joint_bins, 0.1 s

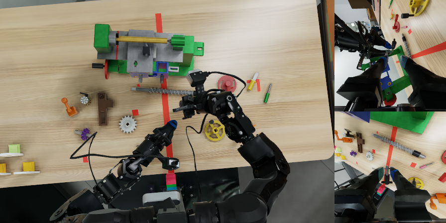R joints 30 30 -42 81 69 -13 -67, 305 -62 122, 12 48 -87, 19 -87 -45, 14. L joints -2 -35 56 101 72 -6 6, 246 -20 142, 62 -68 -40, -20 36 -91, 31. Camera 175 0 1470, 8 -1 -100, -9 -100 0

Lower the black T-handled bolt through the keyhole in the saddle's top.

128 128 128 128 128 128 128 0 126 130 130 128 131 125 128 82
